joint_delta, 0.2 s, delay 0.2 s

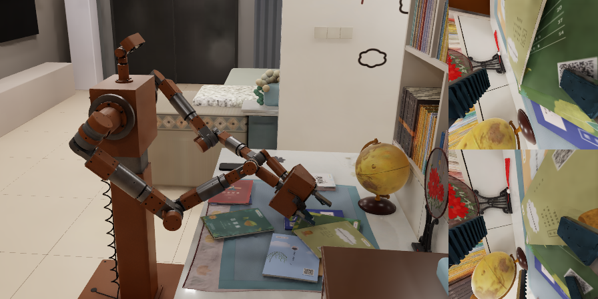R joints 138 -97 -95 -72 -18 64 108, 746 -239 111, 85 -15 -51, -50 9 -86, 88. L joints -136 -113 145 -41 0 32 59, 743 -129 69, 69 -49 -53, -43 32 -85, 88. Torso joints 65. Base. Head 0 52. Camera 582 -1724 877, -11 93 -34, 99 11 0

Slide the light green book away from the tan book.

R531507507557513476495501 L500500500500500500499499 B500500500
